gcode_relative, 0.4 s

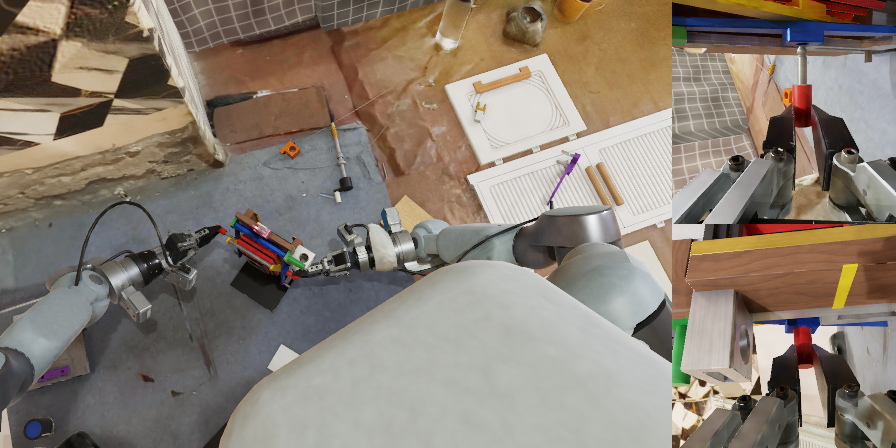R 314 -19 160, 29 96 2, -2 3 -100, 11. L 482 79 165, 14 -87 -48, -18 45 -87, 11. Camera 98 18 1202, 25 -15 -96, -52 -85 0

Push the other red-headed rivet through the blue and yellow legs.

T1 G91 G1 X0.0 Y0.0 Z0.0 A0.0 B0.0 C0.0 S0.0
T2 G91 G1 X-3.6 Y-2.1 Z-0.1 A0.0 B0.0 C0.0 S0.0
